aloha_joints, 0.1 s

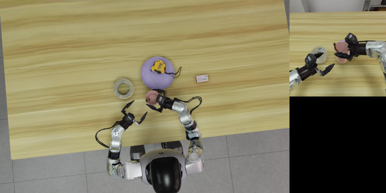R joints -37 -16 12 -22 7 70 49, 318 17 189, 40 80 -45, -88 47 5, 74. L joints 5 32 0 -32 -26 27 -35, 274 82 161, 67 -72 -18, 73 68 -2, 84. Camera 246 58 1412, 7 -1 -100, -10 -100 0
[0.093, 0.552, 0.007, -0.553, -0.454, 0.463, -0.615, 1.00, -0.651, -0.275, 0.202, -0.387, 0.121, 1.219, 0.859, 0.88]

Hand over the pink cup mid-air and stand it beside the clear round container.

[0.066, 0.551, -0.023, -0.540, -0.448, 0.471, -0.619, 1.00, -0.640, -0.257, 0.185, -0.408, 0.123, 1.243, 0.845, 0.40]
